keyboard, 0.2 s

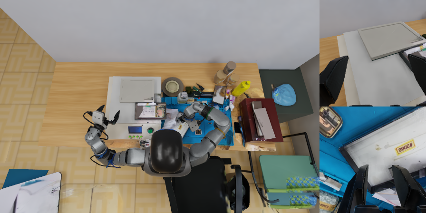R 165 986 232, -1 100 -3, -86 -2 -51, 33. L -241 797 242, 34 28 90, 94 -3 -35, 82. Camera 1025, 1 95 31, 100 -1 0

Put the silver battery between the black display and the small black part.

R> a15 q7 j1 x1
